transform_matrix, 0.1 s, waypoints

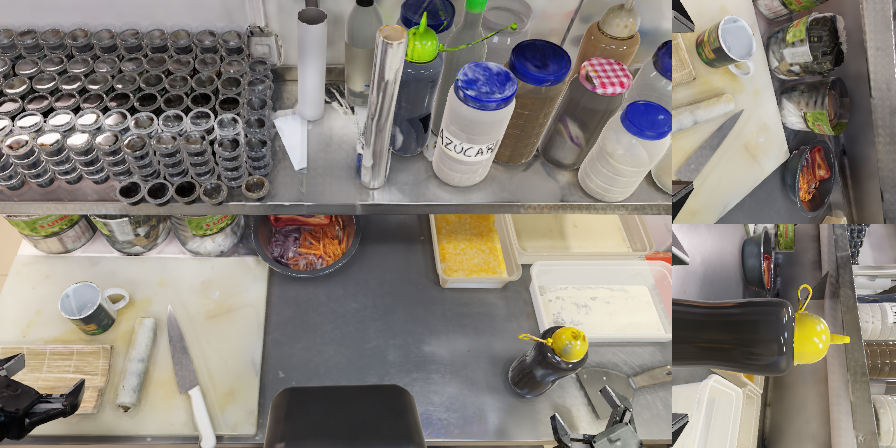R 249 -432 113, 91 42 0, 42 -91 0, 107. L 258 444 250, 78 -28 -57, -35 -94 -2, 107. Camera -3 4 1053, 56 0 -83, 0 -100 0
right matrix: -0.003 0.420 0.907 0.249 0.004 -0.907 0.420 -0.432 1.000 0.005 0.001 0.113; gripper: 0.107
left matrix: 0.524 -0.351 0.776 0.258 -0.218 -0.936 -0.276 0.444 0.824 -0.025 -0.567 0.250; gripper: 0.107

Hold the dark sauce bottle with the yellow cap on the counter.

right matrix: 0.008 0.424 0.906 0.269 0.011 -0.906 0.424 -0.422 1.000 0.006 -0.012 0.106
